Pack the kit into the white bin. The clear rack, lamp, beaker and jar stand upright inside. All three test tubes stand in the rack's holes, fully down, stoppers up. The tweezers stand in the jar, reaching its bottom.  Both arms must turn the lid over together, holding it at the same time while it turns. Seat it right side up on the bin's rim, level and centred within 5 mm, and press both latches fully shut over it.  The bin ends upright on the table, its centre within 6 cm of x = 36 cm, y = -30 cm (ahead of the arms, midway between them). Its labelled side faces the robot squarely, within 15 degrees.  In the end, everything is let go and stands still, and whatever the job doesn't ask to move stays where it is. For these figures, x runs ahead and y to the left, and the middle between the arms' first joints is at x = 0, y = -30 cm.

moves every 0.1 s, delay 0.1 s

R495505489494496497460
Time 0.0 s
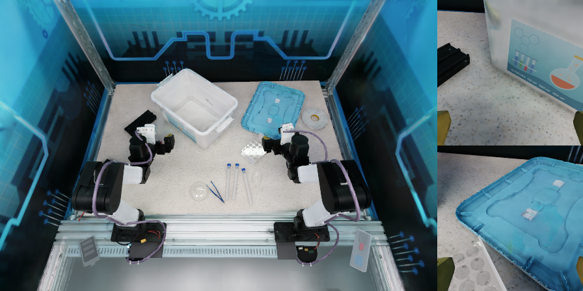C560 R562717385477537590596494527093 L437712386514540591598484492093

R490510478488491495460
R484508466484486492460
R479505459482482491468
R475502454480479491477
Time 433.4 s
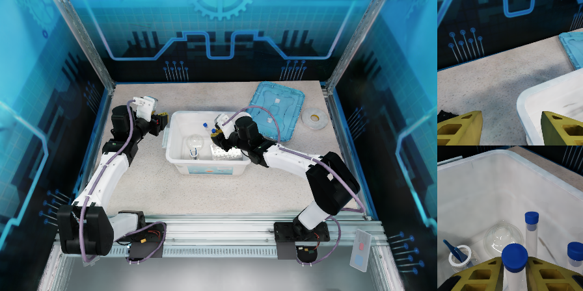C560 R497697375425541553556495583014 L446672385536537586593498463043

R499481490501489501500
R500483491501491501500
R500485493500493501500
R501487495500495501500
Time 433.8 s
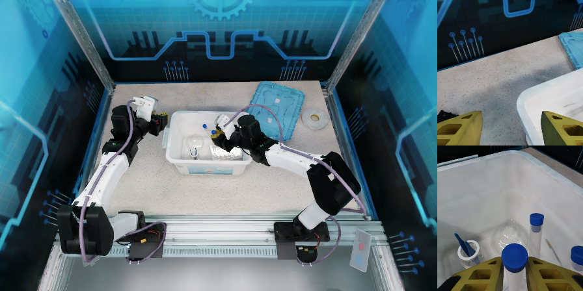C560 R496697374421540546548494587014 L446672385536537586593498463043

R501489496500497501500
R501489496
R501489497
R501489497
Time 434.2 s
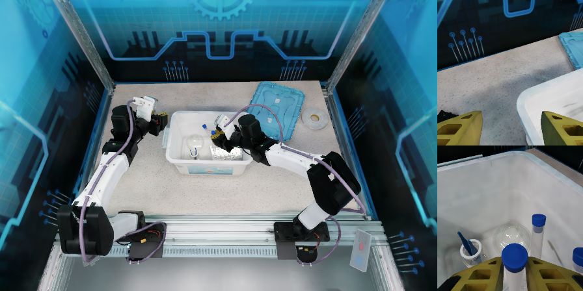C560 R496697373420540545546494588014 L446672385536537586593498463043

R502489497
R502489497
R501489497
R501490497
R501491499
R501492501
R500493503
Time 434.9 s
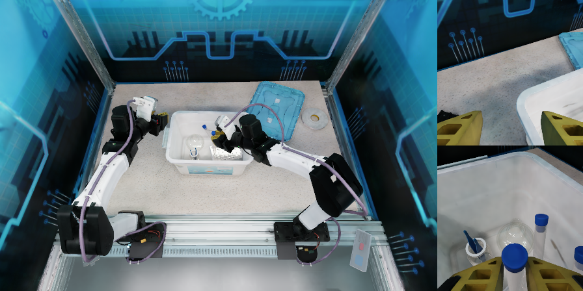C560 R497696372419541543545495589014 L446672385536537586593498463043

R500494503
R499496502
R500497501
R500498501
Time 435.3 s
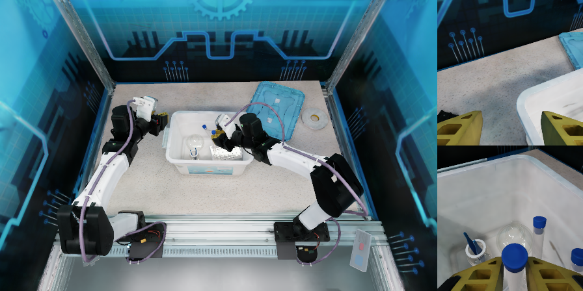C560 R497694372419540543545495589014 L446672385536537586593498463043

R500498501
R499498501
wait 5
L505503495498507503500
L510505490496515506500
L513506486494522508500
L513504485494526509500
L513503484494528509500
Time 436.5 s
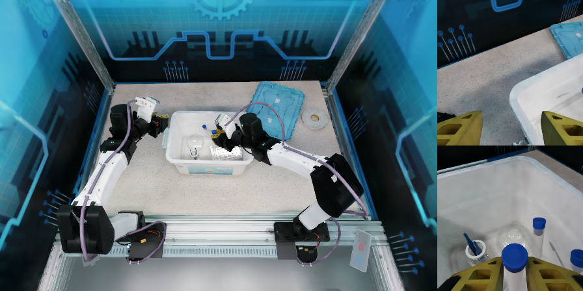C560 R497694372419540543545494589014 L448673383543541581588501453043

L513505482493530509500
L512506480492530509500
L510506479492530509500
L508506479492529508500
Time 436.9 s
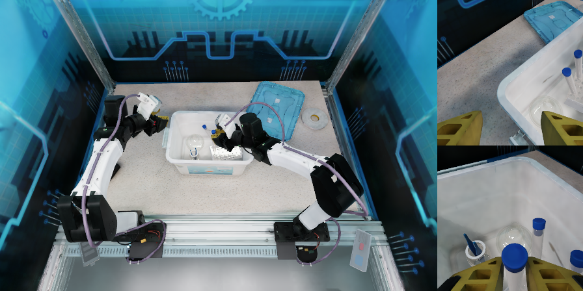C560 R497694372419540543545494589014 L450672381556549567574507433043

L507507479492527507500
L506507479491526506500
L506506478490526505500
L506505478490526504500
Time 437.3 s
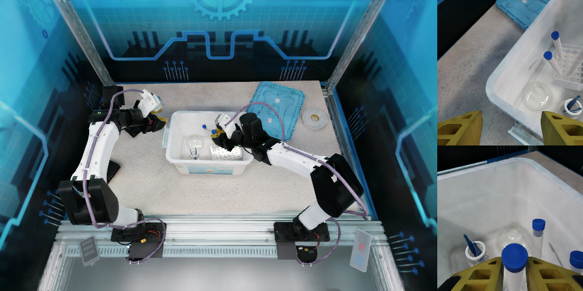C560 R497694372419539543545494589014 L450672380565558550555510417043

L505505477489526503500
L505505481489519501495
L504503486489512499495
L504502489490507497490
